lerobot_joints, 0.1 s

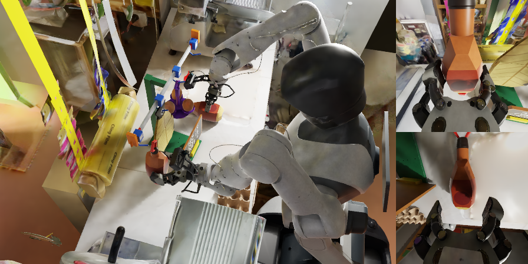R joints 66 -62 -75 -104 71 19 41, 436 -252 87, 16 10 -98, -3 -99 -11, 103. L joints 118 94 -108 -125 -106 11 72, 527 156 216, 100 3 -6, 3 -100 1, 84. Camera 239 700 1335, 14 -53 -84, -97 -26 1
{"right_j1.pos": 66.4, "right_j2.pos": -62.1, "right_j3.pos": -74.6, "right_j4.pos": -103.5, "right_j5.pos": 70.8, "right_j6.pos": 18.8, "right_j7.pos": 40.6, "right_grip.pos": 85, "left_j1.pos": 118.3, "left_j2.pos": 94.0, "left_j3.pos": -107.9, "left_j4.pos": -125.5, "left_j5.pos": -105.6, "left_j6.pos": 11.1, "left_j7.pos": 72.1, "left_grip.pos": 70}

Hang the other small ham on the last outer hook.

{"right_j1.pos": 64.2, "right_j2.pos": -62.9, "right_j3.pos": -74.4, "right_j4.pos": -100.6, "right_j5.pos": 70.7, "right_j6.pos": 17.5, "right_j7.pos": 43.2, "right_grip.pos": 86, "left_j1.pos": 118.3, "left_j2.pos": 94.0, "left_j3.pos": -107.9, "left_j4.pos": -125.5, "left_j5.pos": -105.6, "left_j6.pos": 11.1, "left_j7.pos": 72.1, "left_grip.pos": 46}
